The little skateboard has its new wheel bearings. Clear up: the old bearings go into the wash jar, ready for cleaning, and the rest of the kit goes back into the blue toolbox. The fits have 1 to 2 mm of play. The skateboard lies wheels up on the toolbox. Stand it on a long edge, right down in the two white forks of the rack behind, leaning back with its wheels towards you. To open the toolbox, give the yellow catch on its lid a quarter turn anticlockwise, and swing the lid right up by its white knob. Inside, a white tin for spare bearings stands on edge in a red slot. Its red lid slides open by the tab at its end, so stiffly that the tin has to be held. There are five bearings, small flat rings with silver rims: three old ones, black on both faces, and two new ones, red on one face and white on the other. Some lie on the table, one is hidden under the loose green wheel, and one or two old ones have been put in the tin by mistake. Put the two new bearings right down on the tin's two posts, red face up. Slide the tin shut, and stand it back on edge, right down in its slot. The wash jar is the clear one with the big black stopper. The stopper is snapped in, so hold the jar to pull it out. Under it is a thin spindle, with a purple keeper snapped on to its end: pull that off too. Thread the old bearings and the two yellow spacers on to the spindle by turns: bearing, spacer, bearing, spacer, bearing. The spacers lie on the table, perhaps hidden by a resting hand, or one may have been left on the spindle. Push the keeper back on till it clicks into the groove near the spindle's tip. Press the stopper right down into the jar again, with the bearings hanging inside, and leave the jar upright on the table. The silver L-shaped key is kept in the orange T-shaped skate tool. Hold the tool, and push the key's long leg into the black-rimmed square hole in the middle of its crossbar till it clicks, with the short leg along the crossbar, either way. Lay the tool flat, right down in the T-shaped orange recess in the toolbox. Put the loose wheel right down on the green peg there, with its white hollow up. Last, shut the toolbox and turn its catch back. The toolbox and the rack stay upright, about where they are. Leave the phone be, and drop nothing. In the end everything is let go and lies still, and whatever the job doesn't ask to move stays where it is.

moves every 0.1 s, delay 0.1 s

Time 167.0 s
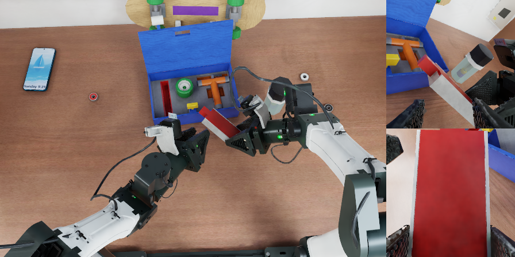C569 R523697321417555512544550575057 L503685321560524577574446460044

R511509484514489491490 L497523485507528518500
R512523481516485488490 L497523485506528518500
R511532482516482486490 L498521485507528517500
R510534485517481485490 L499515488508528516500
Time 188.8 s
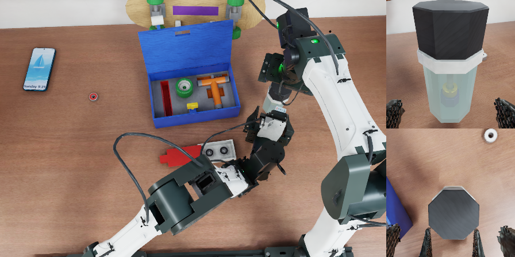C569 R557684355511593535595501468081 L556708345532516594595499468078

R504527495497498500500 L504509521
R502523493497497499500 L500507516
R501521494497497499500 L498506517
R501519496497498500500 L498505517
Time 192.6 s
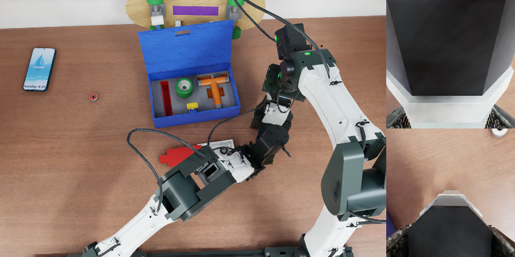C569 R558696355511594531595499470056 L559712356531516594595500469054

R498444507506500501490
R498441506506500501490
R499442505506500501490
R499448505506500501490
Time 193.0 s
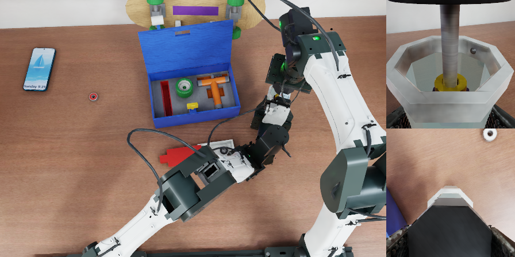C569 R558682355511595531595499470056 L559712355531517594595500469054

R499457504505500501490
R499472505504500501490
R499483506503500501490
R499490504
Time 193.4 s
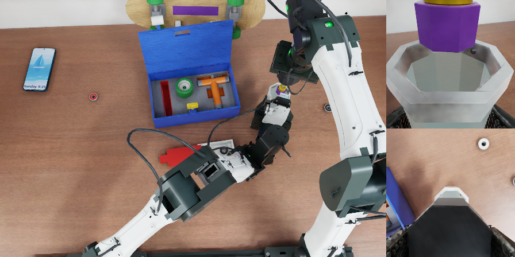C569 R558673355511594532595499470056 L559712355531517594595500469054

R499491504
R500489503504500500490
R500489503504500500490
R500490503503500500490
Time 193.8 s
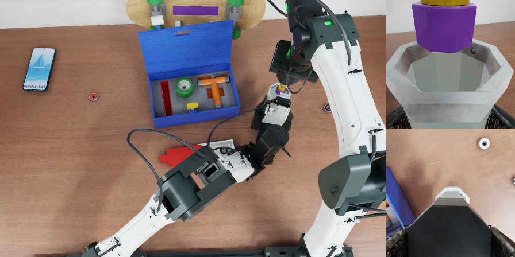C569 R558673355511594532595499470056 L559712355531517594595500469054

R500490502503500500490
R500493501
R501498499
R501498499
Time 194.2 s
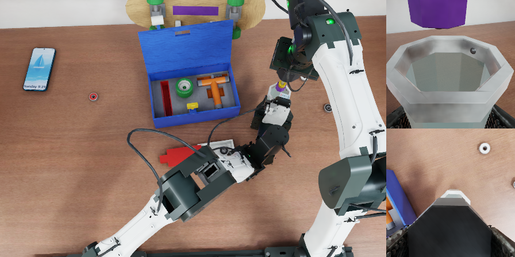C569 R558671356511593534595500470056 L559712355531517594595500469054

R500498499
R501498499
R501498499
R501498499
R500498499
R501498499
R500498499
R501498499
R500498499
R500498499
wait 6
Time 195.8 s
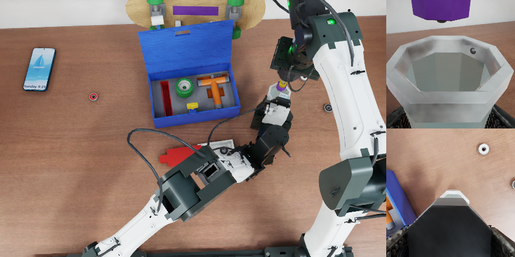C569 R558671356511593535595500470056 L559712355531517594595500469054

hold
L500500500499500500521
L500500500499500500521
L500500500500500500518
L503492502
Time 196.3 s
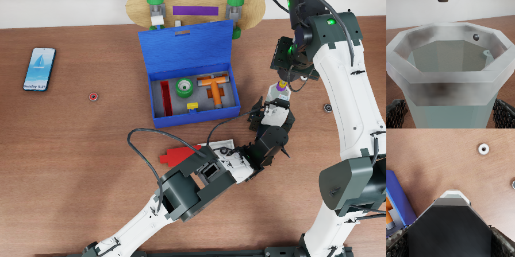C569 R558671356511593535595500470056 L559714355530519593595502469074

L503492502
L503493502
L501484494502500497500
L499475486502500497500
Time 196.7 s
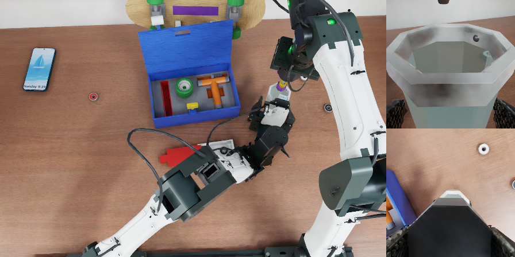C569 R558671356511593534595500470056 L559713355531518594595501469074

L491473475500500497500
L488466467499501496500
L487465464498501494500
L484460474495501490500
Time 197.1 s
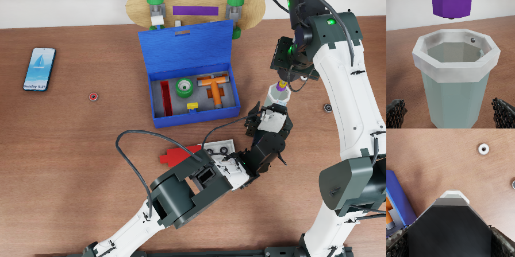C569 R558671356511593534595500470056 L555708346533520592594500466074

L481457484492501487500
L482455491491502485500
L481460491489504481500
L476470493487505479500
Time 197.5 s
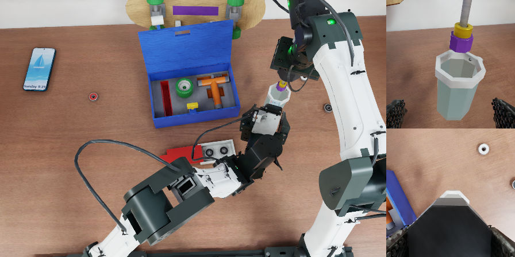C569 R558671356511593534595500470056 L550697341536524590593490466074

L473480492484506478500
L474483490483507478500
R495492497503501504490 L476484488483508477500
R490484493506503507490 L477483488483508477500
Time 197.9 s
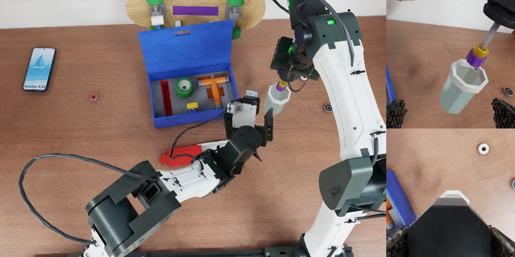C569 R558671356511593534595500470056 L538689339545530584587464466074

R483484489511505512490 L478485487482508477500
R476487487515507517490 L477487486482509478500
R470495482514507520490 L478488485482509478500
R467502480512507521490 L478489485482510478500
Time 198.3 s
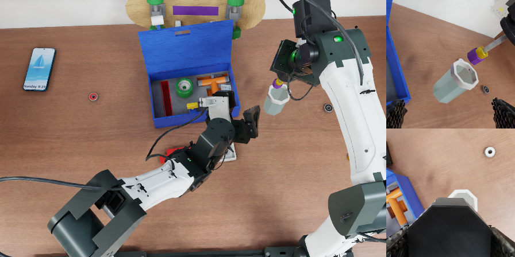C569 R554666352503587549592517466056 L529684337556532576575441470074

R467505481512507522490 L478490484481510478500
R468506481512507522490 L478492483481510478500
R469506480511507522490 L478493482481510478500
R469506480511507522490 L479494481481511479500
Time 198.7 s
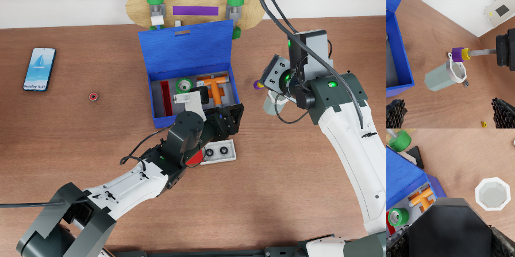C569 R545668346490577564585540465056 L519681334567531568559422478074

R469506481511507522490 L478495481481511479500
R470508481511507522490 L479496480482511479500
R472509481511508522490 L479500479482511478500
R475510481510509521490 L479503479481512479500
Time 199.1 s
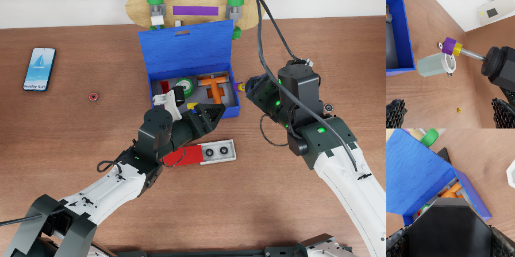C569 R535669340479560577571563470056 L510679332576526559540409489074

R477510482510510520490 L478506479480512479500
R478510483510510520490 L478505478481512479500
R479516483510511519490 L479506477480512479500
R481522483510511519490 L479510477478513480500
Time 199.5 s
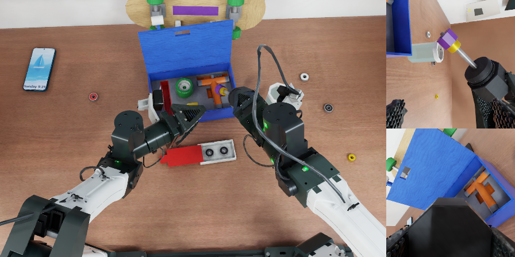C569 R526671333472542587554581478056 L500679329585516551518402500074

R483525484510512518490 L489514482479512483500
R486524485508512517490 L498515486481511486500
R493520491504510511490 L503513488484509490500
R496521493502510508490 L507512493488506494500
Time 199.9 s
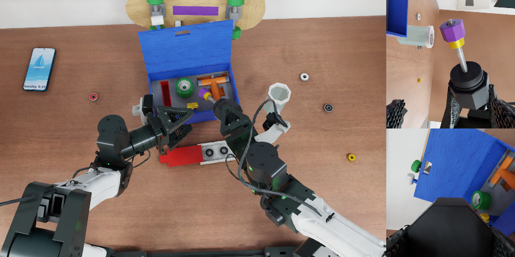C569 R519675328471524593537592487056 L497680327590509543504401511074

R495516494504509508490 L510509497492503497500
R492515494504507507490 L512508500494502499500
R495517494502506505490 L513505502496502499500
R496515496501505503490 L510503505
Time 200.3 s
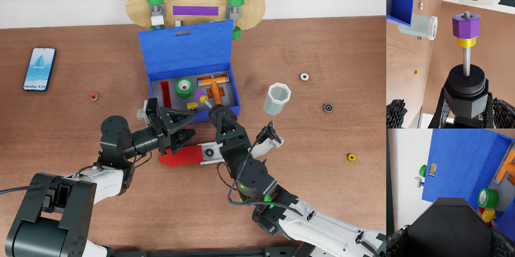C569 R516678325476514596525596492056 L499683325592509538502402519074

R496513497501504503490 L507500506
R495513497501503502490 L505498506
R495513496501503502490 L504497506
R494514495501503502490 L503497506
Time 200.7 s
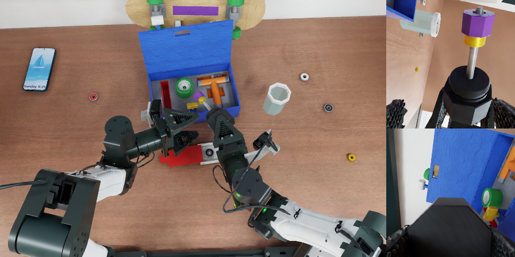C569 R515679324478509597520598495056 L500684325592509537501402521074

R495513497 L503497506
R497512498 L503498506
R499509500 L502499505
R498507500 L501500503
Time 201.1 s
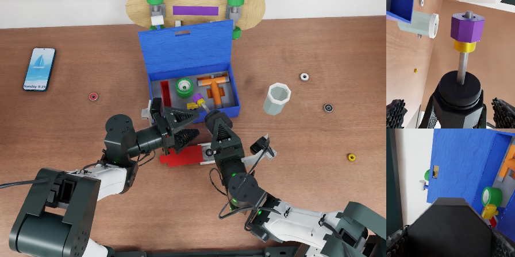C569 R515680323480508598519598496056 L501683326592509538501402520074

R497507499
R497507499
R497506499
R498504500
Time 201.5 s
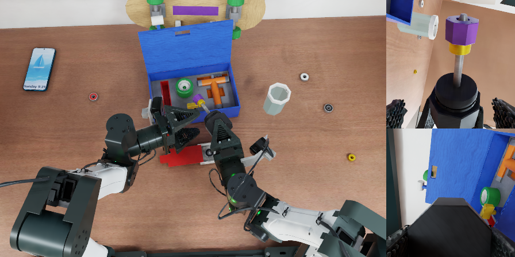C569 R514682323480509598519598495056 L501683327592509538501402520074

hold
hold
hold
hold
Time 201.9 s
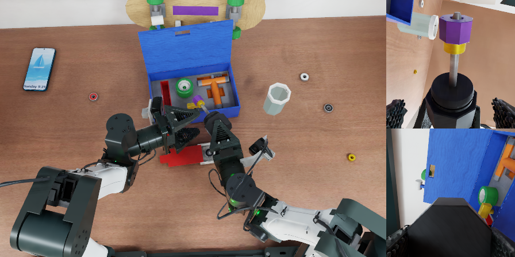C569 R514682323480509598519598495056 L501683327592509538501402520074

L507499501501501501500
L514498502502502501500
L512499502
L510501503
L509502504501500501500
